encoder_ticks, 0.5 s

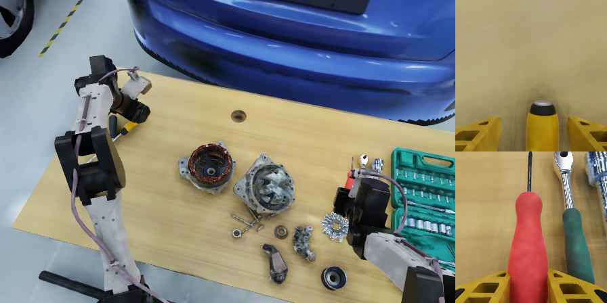R joints 5 101 42 14 5 3, 416 -208 41, 70 -2 -71, -1 -100 1, 21. L joints 28 147 129 -51 16 44, 528 465 40, 43 -8 -90, -30 -95 -6, 49. Camera 47 37 824, 46 12 -88, 26 -97 0
2100,3199,2523,2208,2100,2084,21,2370,3721,3515,1464,2231,2545,49

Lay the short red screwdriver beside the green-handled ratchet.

2108,3238,2507,2263,2090,2089,0,2375,3715,3458,1515,2254,2555,48
